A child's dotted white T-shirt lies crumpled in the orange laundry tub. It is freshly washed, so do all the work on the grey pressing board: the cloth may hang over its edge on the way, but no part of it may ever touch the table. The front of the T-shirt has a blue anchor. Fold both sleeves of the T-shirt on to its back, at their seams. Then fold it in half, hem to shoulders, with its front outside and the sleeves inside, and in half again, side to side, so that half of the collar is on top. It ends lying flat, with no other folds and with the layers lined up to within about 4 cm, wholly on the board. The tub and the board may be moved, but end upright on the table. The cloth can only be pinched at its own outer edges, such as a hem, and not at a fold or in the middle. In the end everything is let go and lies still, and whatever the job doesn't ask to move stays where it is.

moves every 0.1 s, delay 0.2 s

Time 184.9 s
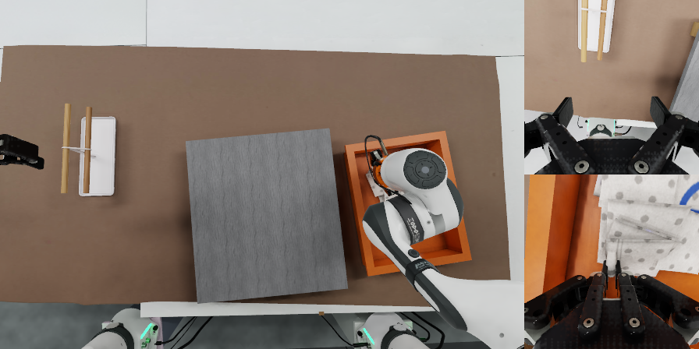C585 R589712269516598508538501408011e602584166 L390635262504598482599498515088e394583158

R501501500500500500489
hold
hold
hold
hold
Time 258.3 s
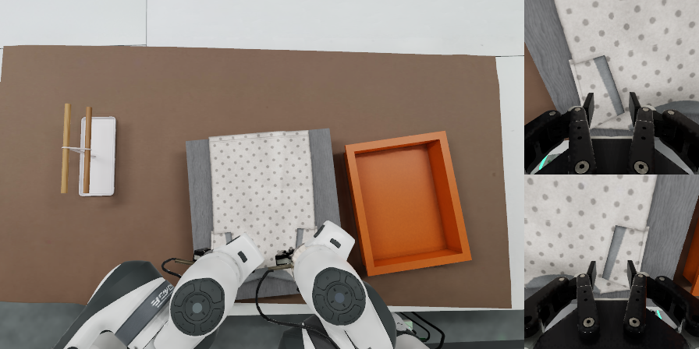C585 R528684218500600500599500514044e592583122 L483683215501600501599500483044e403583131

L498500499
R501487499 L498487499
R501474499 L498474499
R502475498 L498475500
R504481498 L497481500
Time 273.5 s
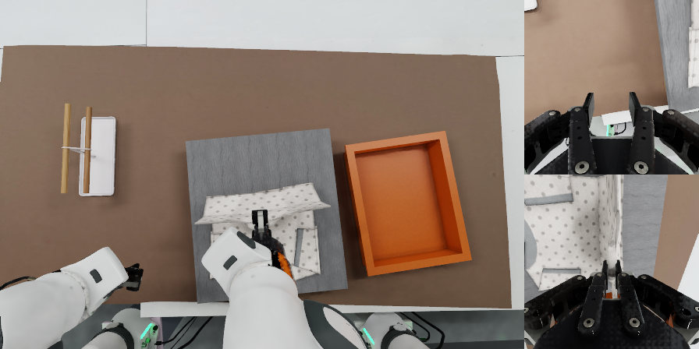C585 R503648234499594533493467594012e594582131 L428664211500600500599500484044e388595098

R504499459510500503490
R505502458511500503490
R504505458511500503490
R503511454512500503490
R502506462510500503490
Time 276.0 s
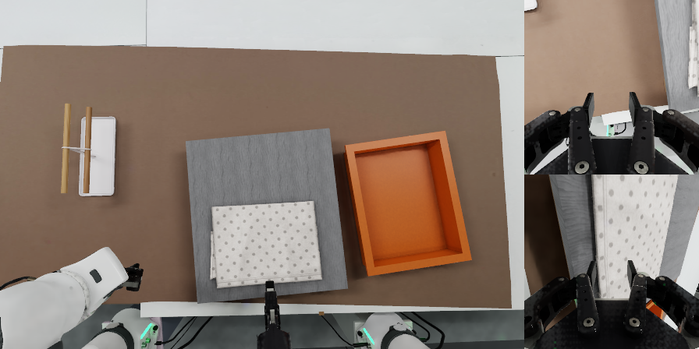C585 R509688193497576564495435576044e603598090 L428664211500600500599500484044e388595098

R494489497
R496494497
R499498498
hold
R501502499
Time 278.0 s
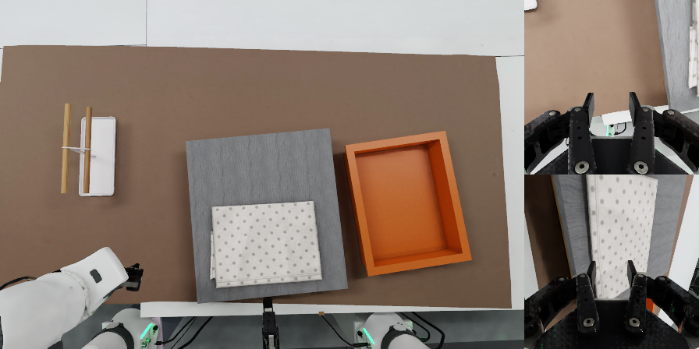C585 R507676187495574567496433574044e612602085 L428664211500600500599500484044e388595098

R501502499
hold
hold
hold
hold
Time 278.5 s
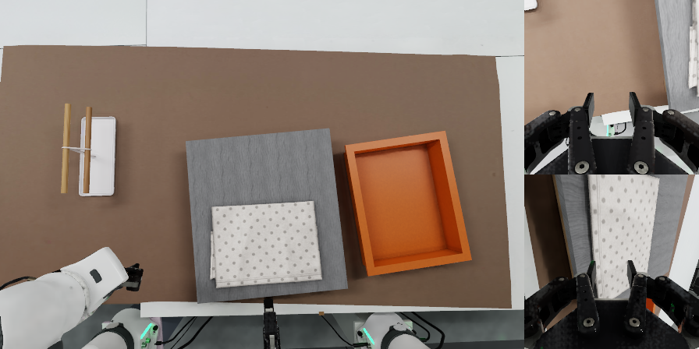C585 R508676186495575566495433574044e612601085 L428664211500600500599500484044e388595098

hold
R497500503499502502500
R495500506498504503500
R490501513494509507500
R484503519491513510500
R478504525489517513500
R472505528486519514500
R467507529485520514500
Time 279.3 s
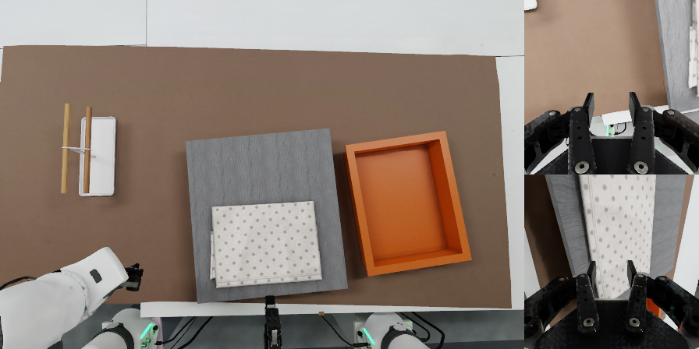C585 R508676190496577564507436577044e608600087 L428664211500600500599500484044e388595098

R465508529484520514500
R464509528484521514500
R464509527484522514500
R465508526484523513500
R466507526484523512500
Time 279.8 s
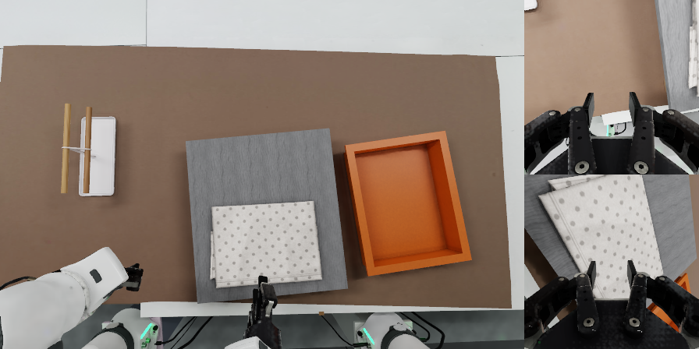C585 R501676201497585553535451580044e596594097 L428664211500600500599500484044e388595098

R467506525484523512500
R467505525484524511500
R468504526483524511500
R467503526483525511500
R467501527483525510500
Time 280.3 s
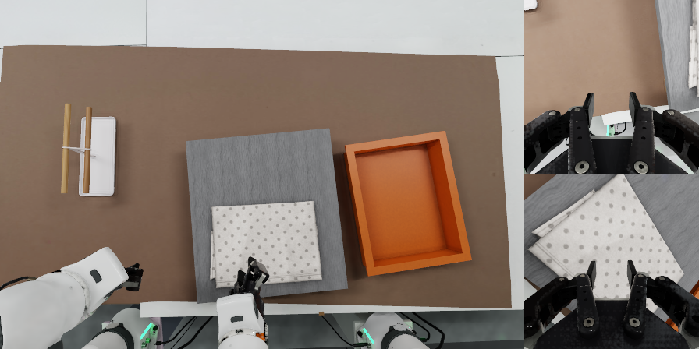C585 R493679210499591541561468572044e584589112 L428664211500600500599500484044e388595098

R467499527484525510500
R467497528484525509500
R468493530485525509500
R469490531486525508500
R470488531487526508500
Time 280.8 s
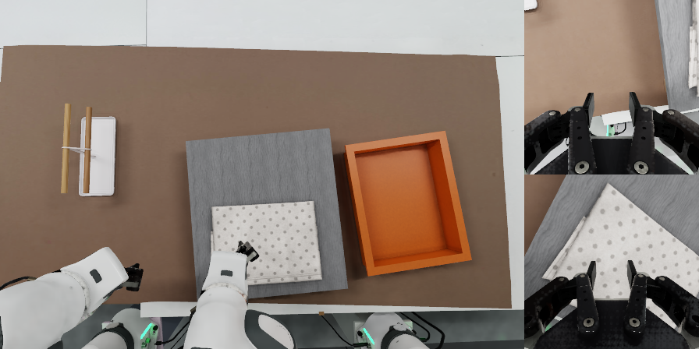C585 R485683219502597524582485555044e574587130 L428664211500600500599500484044e388595098

R471488531488526506500
R471490533490527503500
R471494535492526501500
R470499536494526499500
R475499529497519499500
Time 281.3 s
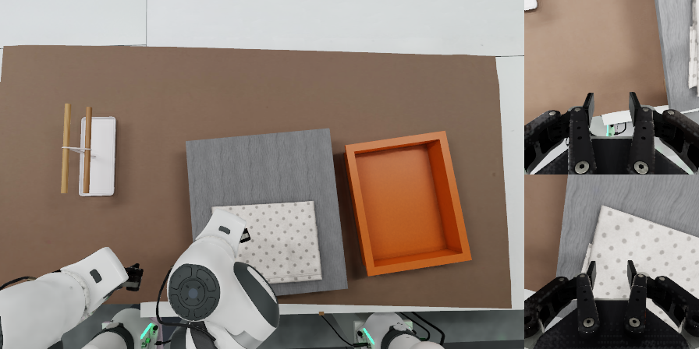C585 R478682227498600504596500529044e563593140 L428664211500600500599500484044e388595098

R479503524499514499500
R482504519500510500500
R484502515500508501500
R486499514499507502500
R487494514500506502500
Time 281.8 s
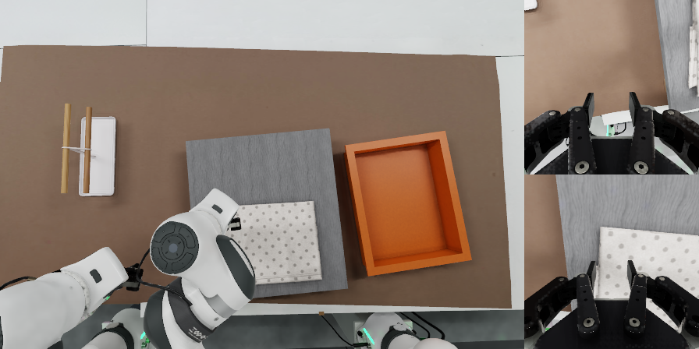C585 R474688233502600500599498514044e551601144 L428664211500600500599500484044e388595098

R488493513500505502500
R488492511501504502500
R488493510501504503500
R488494510501504503500
R488495510501504503500
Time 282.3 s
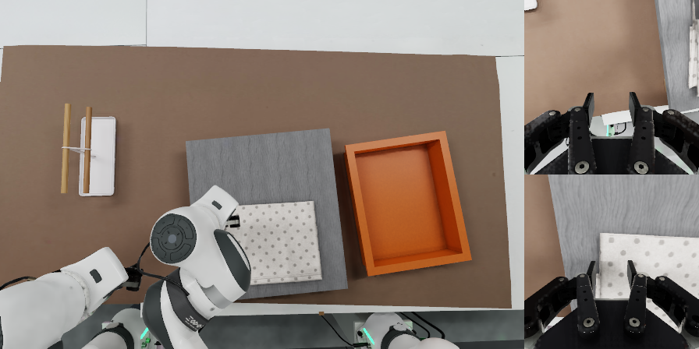C585 R474692234503600499599497511044e549604145 L428664211500600500599500484044e388595098

R489493511501504503500
R489491511501503503500
R489489511501503504500
R488487511501503504500
R488487511502503504500
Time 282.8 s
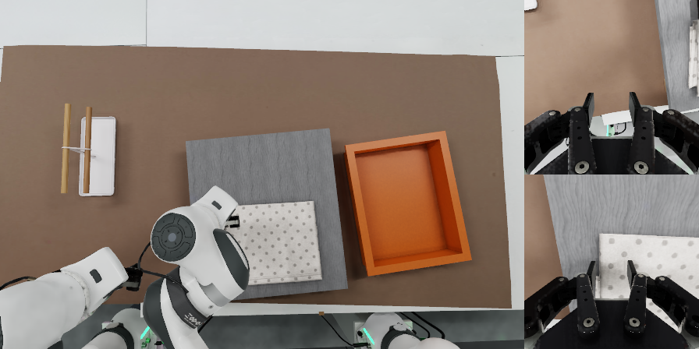C585 R474694234504600498599497511044e548605145 L428664211500600500599500484044e388595098

R489487511502503504500
R490488510502503503500
R492491507501502502500
R495495504
R497498501
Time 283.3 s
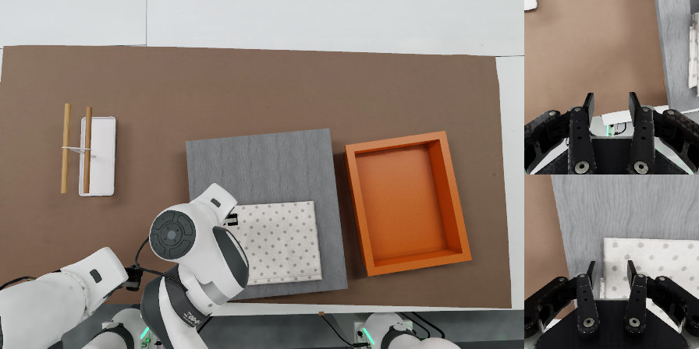C585 R472691236501600500600499508044e548605146 L428664211500600500599500484044e388595098

hold
hold
R502501499
R502501499
R502501499
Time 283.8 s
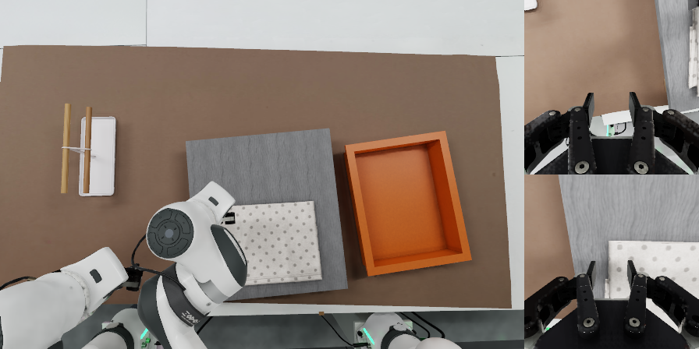C585 R471691236500600500600500508044e547605147 L428664211500600500599500484044e388595098

R502501499
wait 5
R501506500
R501512500
R501516500
R501515501
R500514502
R499513502
R499512503
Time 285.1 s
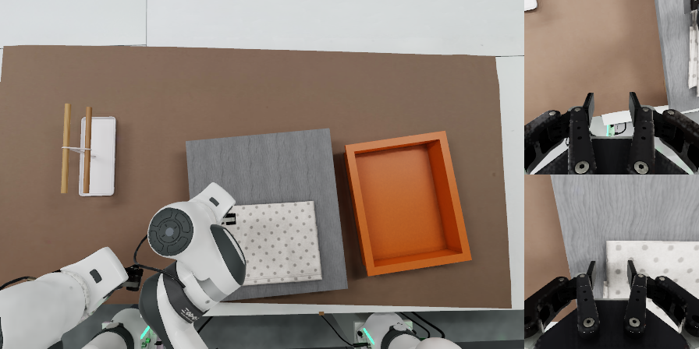C585 R471695236502600499600498507044e546606146 L428664211500600500599500484044e388595098

R499513503
R499513503501498502500
R499513502501498502500
R499513502501498502500
R500513501
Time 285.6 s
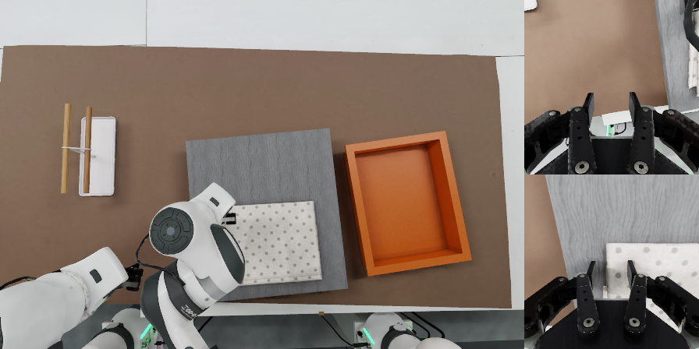C585 R471696236502600499600498506044e545607146 L428664211500600500599500484044e388595098

R500513501501498502460
R500512500501498502460
R500511500500497502460
R498513499501497502474
R501514500501497501488
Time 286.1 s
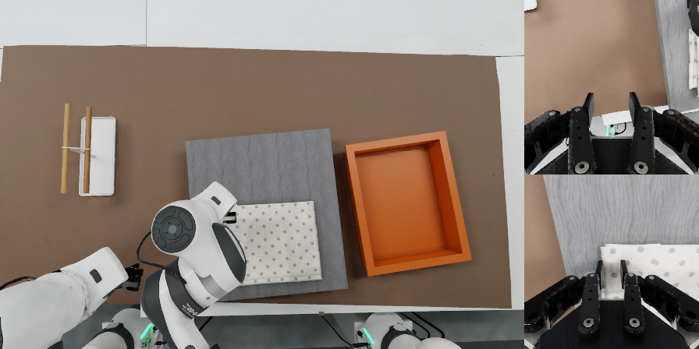C585 R471696236501600499600499506012e545607146 L428664211500600500599500484044e388595098

R501513500501497501488
R501513500501497501488
R501513500
R501513500
R501513500
R501513500
R501513500
R501513500
R501513500
R501513500
R501513500
R501513500
R501513500
R501513500
R502505500
R504497500
R508478501500498503490
R512460501500498504490
R517446499497497510490
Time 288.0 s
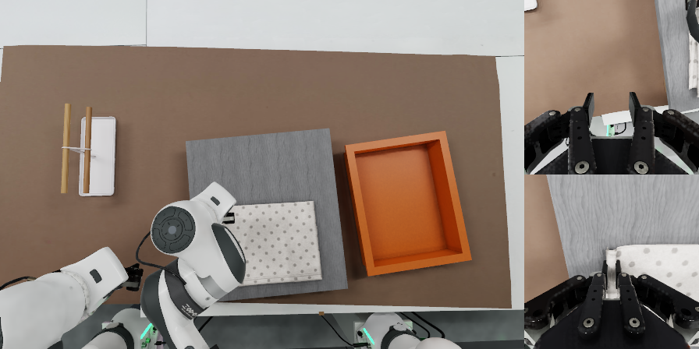C585 R471696237501600499600499506012e547606146 L428664211500600500599500484044e388595098

R521438495494496515490
R526441492491496521490
R530449489489496526490
R532461486487496529490
R531470485487496530490
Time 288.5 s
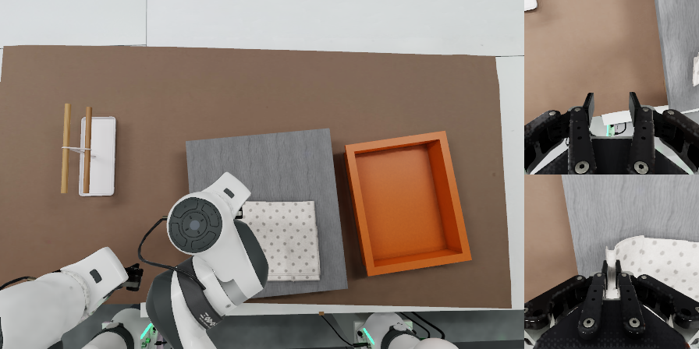C585 R477675241487599498599513506012e557597147 L428664211500600500599500484044e388595098

R530478483487495531490
R528484482488495530490
R519492480490495524490
R519494477489493525490
R520490476489493527490e618506553
